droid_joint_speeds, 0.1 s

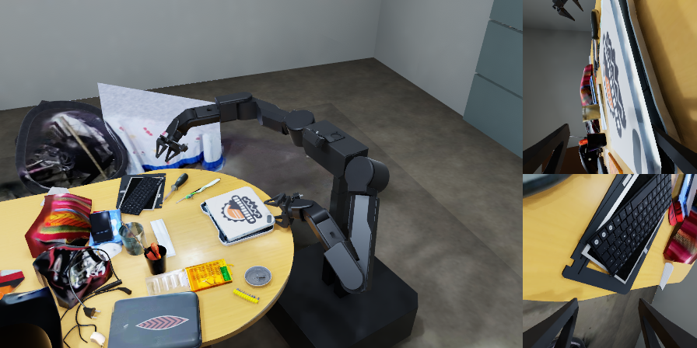R joints -69 77 69 -66 28 40 -33, 596 -600 91, 67 16 -73, 71 16 68, 59. L joints 31 -29 -70 139 -33 -35 -45, 374 -42 72, 61 -75 -26, -19 18 -97, 78. Torso joints 140. Base. Camera 1182 1219 1272, -43 -70 -56, -85 52 0

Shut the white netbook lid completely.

[0.00, 0.00, 0.00, 0.00, 0.00, 0.00, 0.00, 0.40, 0.01, 0.15, -0.06, 0.02, 0.06, -0.21, -0.18, 0.00, 0.000, 0.000, 0.000, 0.00]
